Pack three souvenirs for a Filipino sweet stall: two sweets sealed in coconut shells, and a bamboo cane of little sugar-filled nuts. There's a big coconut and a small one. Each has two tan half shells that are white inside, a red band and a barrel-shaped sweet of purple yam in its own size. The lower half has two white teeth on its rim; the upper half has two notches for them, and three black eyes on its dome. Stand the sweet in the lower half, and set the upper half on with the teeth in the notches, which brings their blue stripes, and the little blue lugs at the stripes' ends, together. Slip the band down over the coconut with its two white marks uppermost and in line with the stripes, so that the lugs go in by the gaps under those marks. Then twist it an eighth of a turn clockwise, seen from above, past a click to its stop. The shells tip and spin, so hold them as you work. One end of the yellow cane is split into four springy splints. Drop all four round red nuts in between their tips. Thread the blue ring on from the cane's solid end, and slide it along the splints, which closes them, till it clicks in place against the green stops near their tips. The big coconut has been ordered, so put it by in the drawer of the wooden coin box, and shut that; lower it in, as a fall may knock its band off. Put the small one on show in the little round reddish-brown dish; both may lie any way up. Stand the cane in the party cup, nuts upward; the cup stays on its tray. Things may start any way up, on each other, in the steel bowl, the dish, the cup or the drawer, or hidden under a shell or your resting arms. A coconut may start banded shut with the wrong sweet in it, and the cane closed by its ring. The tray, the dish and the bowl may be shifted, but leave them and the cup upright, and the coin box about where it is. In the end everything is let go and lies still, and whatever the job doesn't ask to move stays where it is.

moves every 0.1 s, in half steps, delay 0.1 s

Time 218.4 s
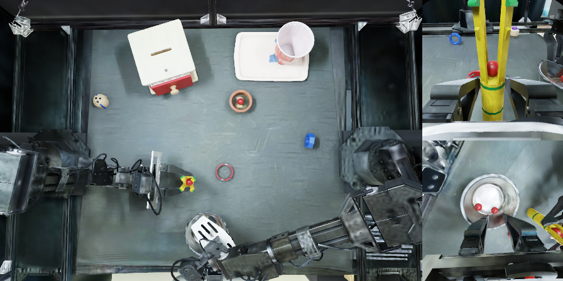C586 R498704211482598511437480575033 L486694240598516490510500599029

R497520505 L497504497
R497520505 L497502497
R495520507499502501500 L497502497
R497518508 L497504497
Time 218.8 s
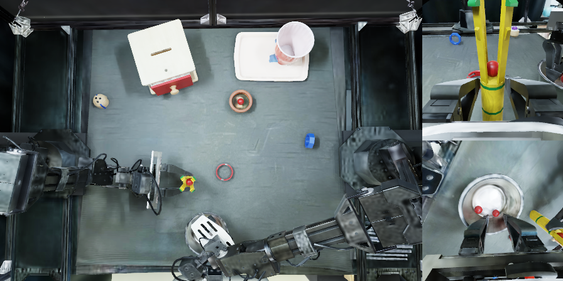C586 R498707211482598511436480574033 L486694240598516490510500599029

R495520510 L497504497
R495520510 L497504497
R497516511 L497502497
R498510510 L496506498
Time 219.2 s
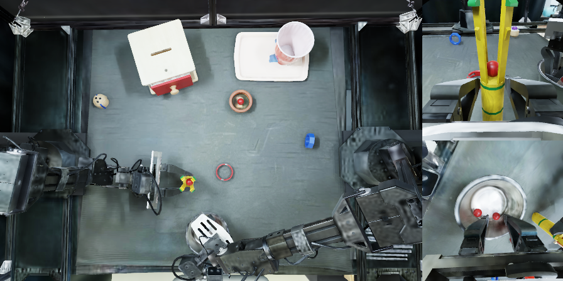C586 R497709211481598510436480574033 L486694240598516490510500599029

R498506507 L497502497
R498504507 L497502497
R498506507
R498504507 L496504498
R498502507 L497504497
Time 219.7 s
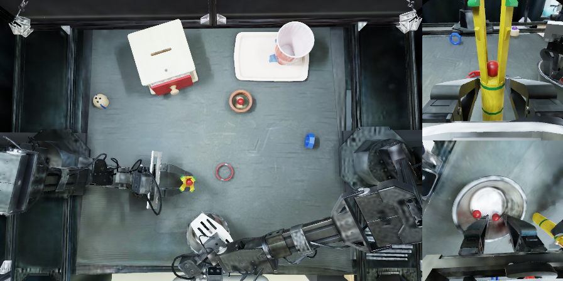C586 R497710211481598510437480575033 L486694240598516490510500599029

R498500504 L497502497
R500500503
L497504497
L497504497
L497504497
L497502497
L497502497
L497504497
L497504497
L496504498
R505502503
R508502509 L497502497
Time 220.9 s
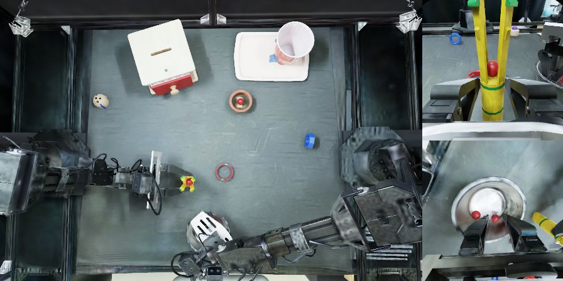C586 R497710212482598510437480575033 L486694240598516490510500599029

R508500506 L497504497
R505500506
R504500504 L497502497
R505500503 L497502497
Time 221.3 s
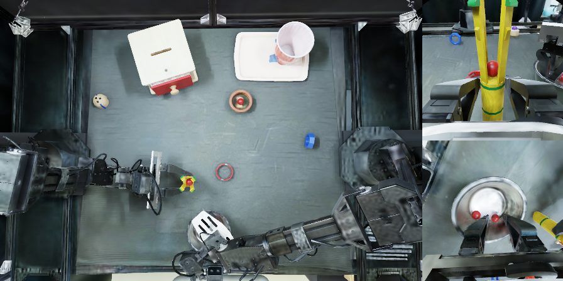C586 R498710213481598510437480575033 L486694240598516490510500599029

R504502504
R503500503 L496504498
hold
L497504497
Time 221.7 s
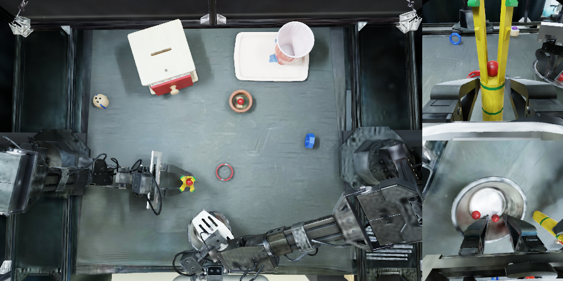C586 R498710213482598510437480575033 L486694240598516490510500599029

L497504497
L497504497
L497502497
L497504497
L497502497
L497504497
L497502497
L497502497
L497504497
R500502500500502500467 L497502497
R500502500500500500467 L497502497
R499498499500500500481 L497502497
R497496497499500501483 L497502497
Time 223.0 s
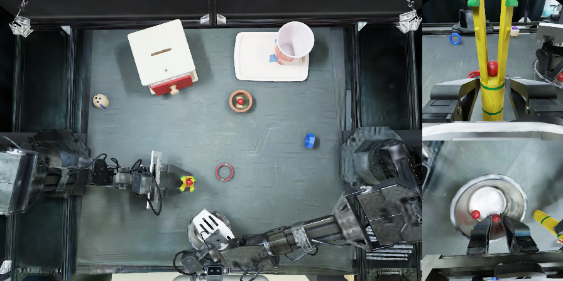C586 R499711213482598511437480575017 L486694240598516490510500599029

R497498497500500500483 L497502497
R497498497500500500483 L497502497
R497496497 L497502497
R499500496 L497504497
R497500497 L499504499
R495498497 L497502497
R497498497 L497502497
L497504497
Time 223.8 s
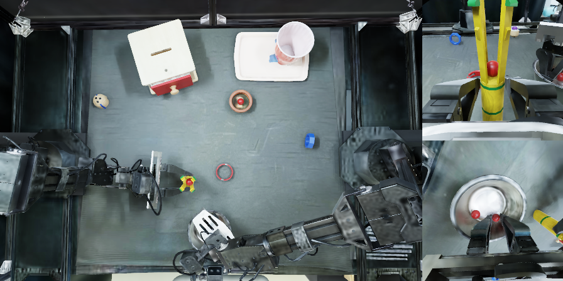C586 R498710213482598511437480575017 L486694240598516490510500599029

L497504497
L497504497
L497504497
L496504498
L496504498
L497504497
L497502497
R500464500 L497502497
R501428501 L497502497
R499396501497500503490 L497504497
R494378503495500507490 L497502497
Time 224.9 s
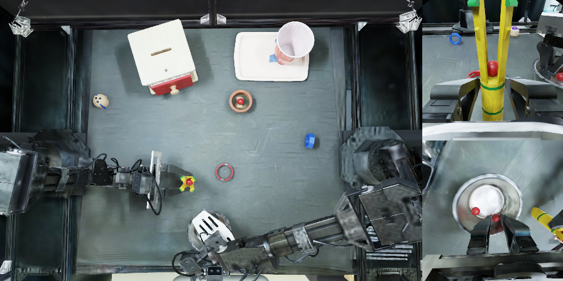C586 R499703213484598512437481576017 L486694240598516490510500599029

R488372516489504512490 L497504497
R483370532485508516490
R478366547480512520490 L497504497
R475366550479512521490 L497502497
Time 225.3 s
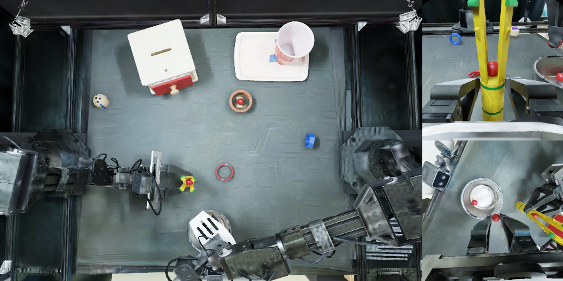C586 R497683217478597505442482579017 L486694240598516490510500599029

R478370547477512523490
R479376546477512523490
R477396550476512524490
R476416554476514524490
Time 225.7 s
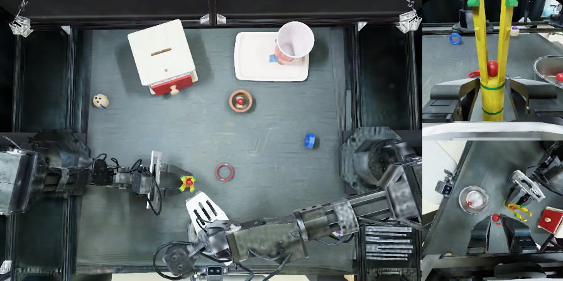C586 R493665225467594495450487586017 L486694240598516490510500599029

R471444558473514527490 L497502497
R471472558473514527490 L496504498
R482488540482512519490
R488500535485510516490
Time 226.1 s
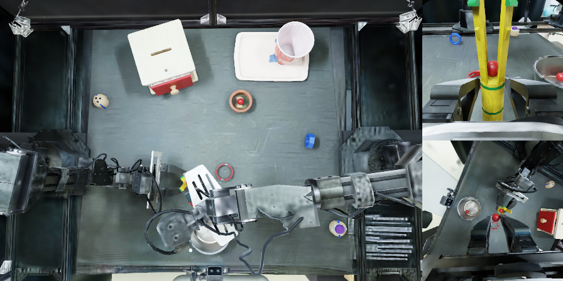C586 R487659236453587485460493591017 L486694240598516490510500599029

R490504528484508515490 L497502497
R488506529484508515490 L497502497
R491502532487508512490 L497502497
R496500520492506509490 L497504497
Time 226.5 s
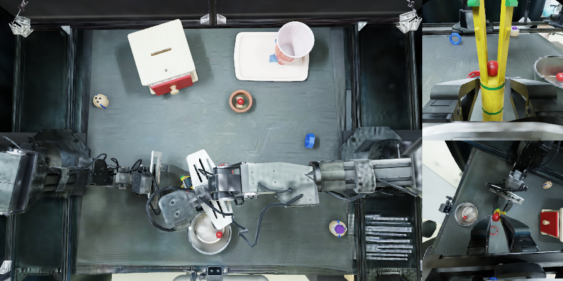C586 R485660240446581480464498593017 L486694240598516490510500599029

R500506508495502507490 L497502497
R501508504 L497504497
R503510506497502503490
R501514507 L496504498
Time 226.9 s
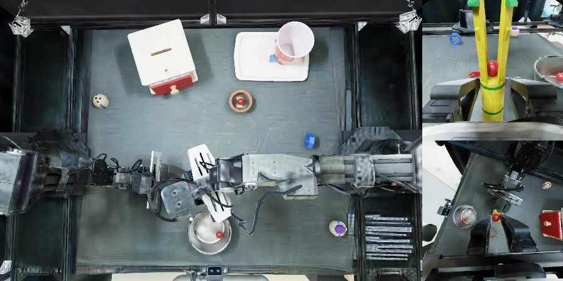C586 R484662241443580479464499593017 L486694240598516490510500599029

R501514507497502503490 L497504497
R501514507 L497502497
R503510506 L497502497
R504506504 L497502497
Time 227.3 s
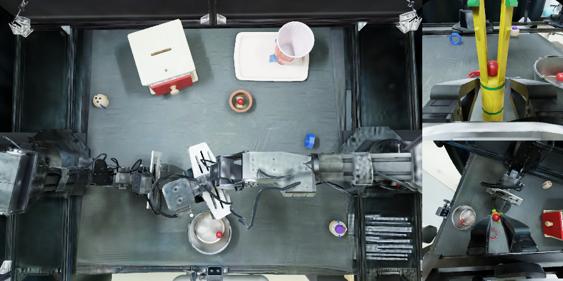C586 R484664241442579479465500594017 L486694240598516490510500599029

R503504503
R503502503 L497502497
R503504503 L497502497
L497504497
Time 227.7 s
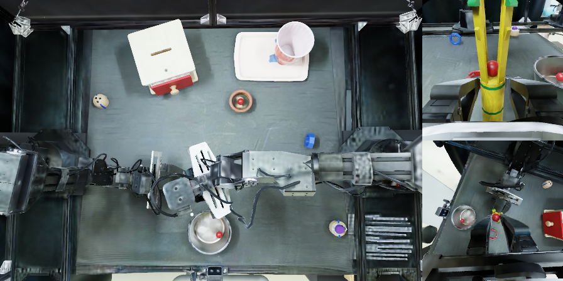C586 R484664242442579479465500594017 L486694240598516490510500599029

L497504497
L497502497
R500496500
L497504497
L497504497
L497504497
L497502497
L497502497
L499502496
R500498500500500500517 L497502497
R500498500500500500517 L496504498
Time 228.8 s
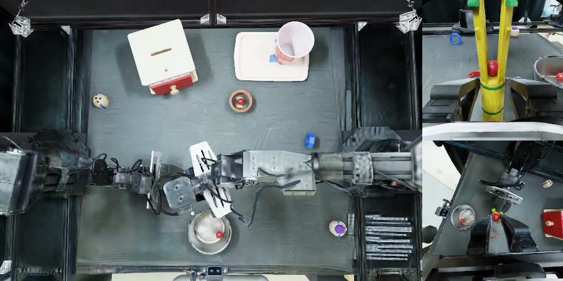C586 R485665242442579479465500594019 L486694240598516490510500599029

R501500499500500500514 L497502497
hold
L497502497
L497502497
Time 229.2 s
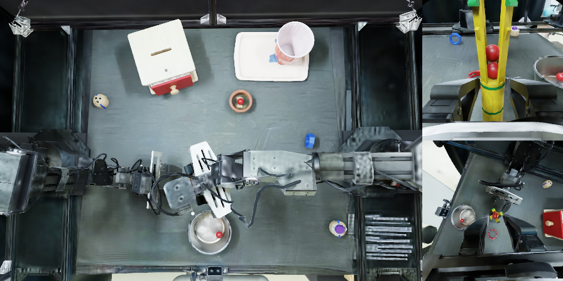C586 R485664242442579479465500594033 L486694240598516490510500599029

L497504497
R501488499 L497502497
R502478496
R509460474498508486500 L497504497
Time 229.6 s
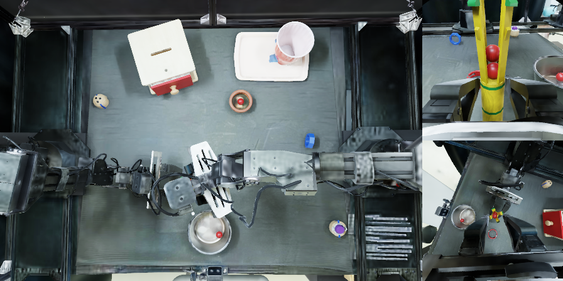C586 R485664242443579479465500594033 L486694240598516490510500599029

R514442453496514474500 L496504498
R521452433496516466500 L497502497
R523472423498514462500 L496504498
R522490429498516462500 L497504497
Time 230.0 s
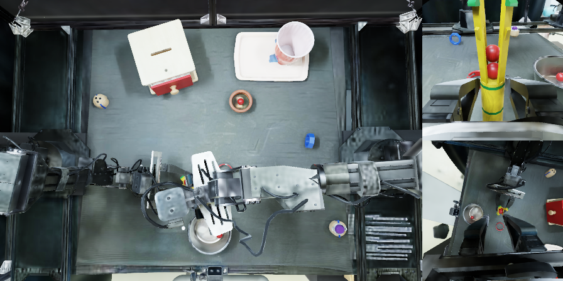C586 R489654234456588482478509597033 L486694240598516490510500599029

R522500432497518460500 L496504498
R521504433497518460500
R522504432498518462500 L497502497
R525508432498518462500 L496504498
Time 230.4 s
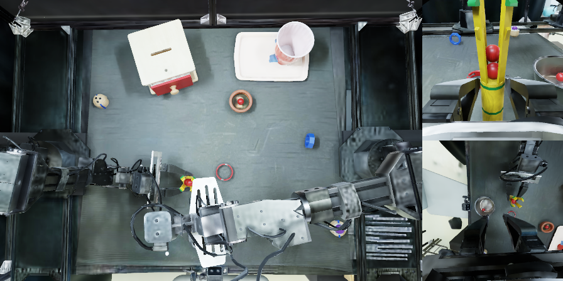C586 R493654223475596484495515599033 L486694240598516490510500599029

R525512432498516462500 L497502497
R523528439498514464500
R522544443496512469500 L497504500
R514562453497510476500 L497504497
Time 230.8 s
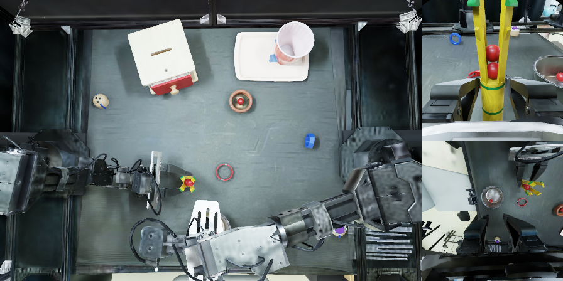C586 R497657213495599484510516598033 L486694240598516490510500599029

R509574459500508482500 L496504498
R507566469501506486500
R507574475499504487500
R508582479498504489500
